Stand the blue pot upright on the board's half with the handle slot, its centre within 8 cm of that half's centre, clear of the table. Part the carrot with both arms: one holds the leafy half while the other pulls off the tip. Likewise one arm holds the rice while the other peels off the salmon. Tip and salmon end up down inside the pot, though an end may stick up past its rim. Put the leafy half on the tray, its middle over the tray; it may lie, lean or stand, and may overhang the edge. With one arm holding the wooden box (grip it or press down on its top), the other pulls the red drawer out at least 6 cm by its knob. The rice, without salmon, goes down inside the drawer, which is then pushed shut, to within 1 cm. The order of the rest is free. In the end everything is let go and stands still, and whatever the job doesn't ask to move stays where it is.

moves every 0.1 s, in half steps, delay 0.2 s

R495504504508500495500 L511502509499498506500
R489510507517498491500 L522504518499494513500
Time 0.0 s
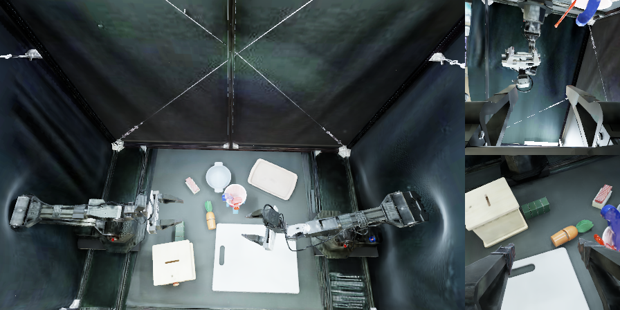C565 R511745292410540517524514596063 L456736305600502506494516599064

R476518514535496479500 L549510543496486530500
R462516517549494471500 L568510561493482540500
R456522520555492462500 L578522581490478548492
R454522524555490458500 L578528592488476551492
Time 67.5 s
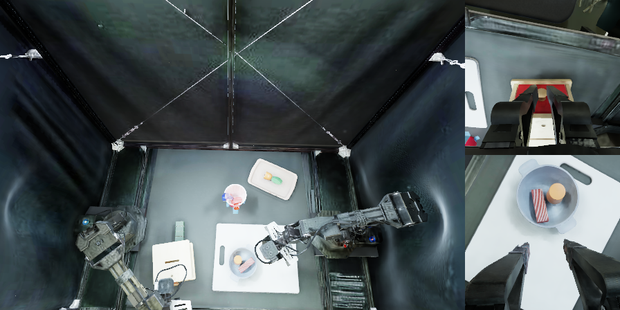C565 R531761269451584475452499588033 L445781232494595529401498485010

R497496501 L500490500
R497496501 L500490500
R497496501 L501492498
R497496501 L501492498
R497496501 L503492499
R497496501497500501530 L502492501500500500540
R497496501499500502530 L502492501500500500540
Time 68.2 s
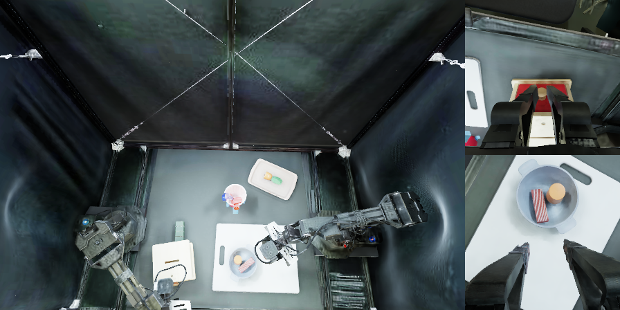C565 R531761269451584475452499588033 L445781231494596529401499485010

R497496501500500500517 L500494500498500499540
L502496501498500499521
L500496500498500499509
hold
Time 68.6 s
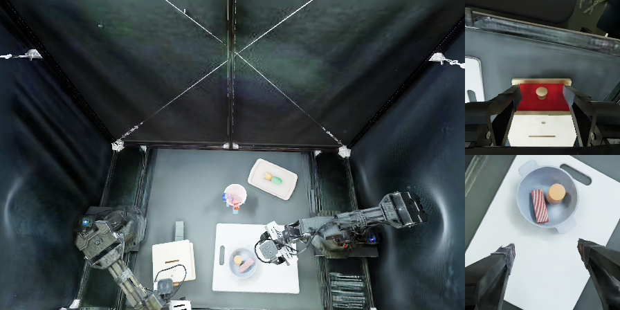C565 R531761269451583474452499588062 L445780231494596529401499485062

hold
hold
hold
hold
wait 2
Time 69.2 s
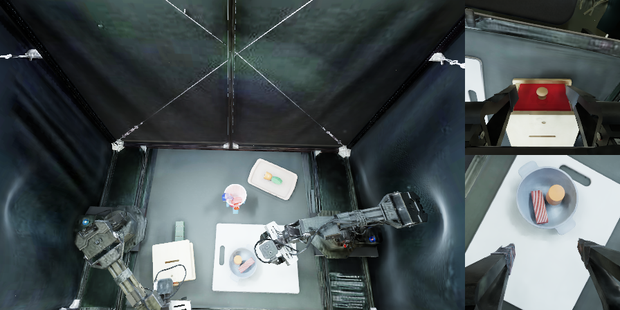C565 R531761269451583475452499588062 L445780231495596528401499485063

hold
hold
hold
hold
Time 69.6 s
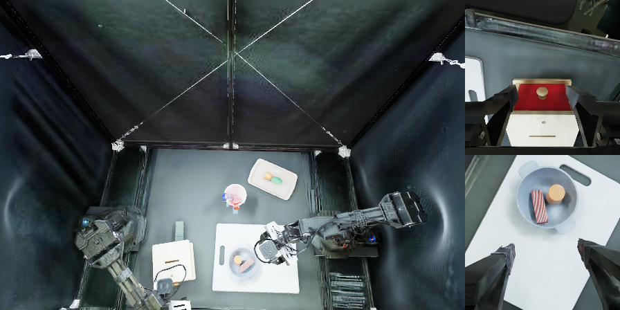C565 R531761269451584475452499588062 L445780231495596528401499485063

hold
hold
hold
hold
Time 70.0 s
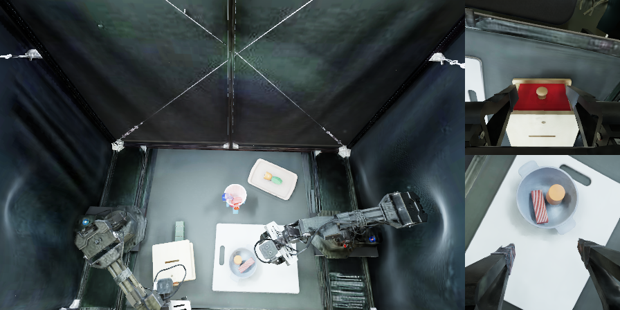C565 R531761269451584475452499588062 L445780231495596528401499485063

hold
hold
hold
hold
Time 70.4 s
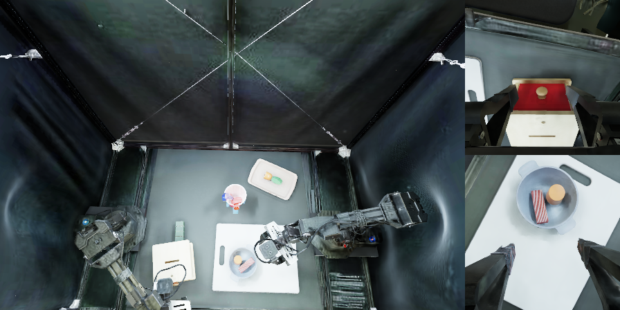C565 R531761269451584475452499588062 L445780231495596528401499485063

done
